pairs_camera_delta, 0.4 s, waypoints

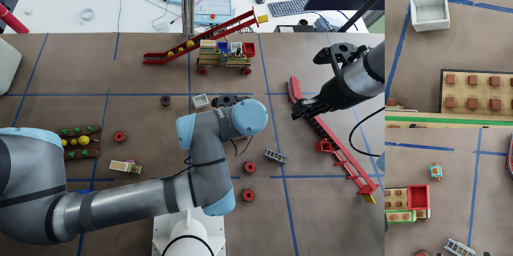R 334 -40 482, -1 31 95, 99 -12 5, 52. L 107 20 643, -5 14 99, 99 -14 6, 78. Camera 699, 1 -32 -95

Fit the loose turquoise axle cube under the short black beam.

R: position x=+0 y=+0 z=+0 grip=-1 | L: position x=+25 y=-25 z=-30 rotation rx=+0.3 ry=-0.9 rz=-3.2 grip=-41
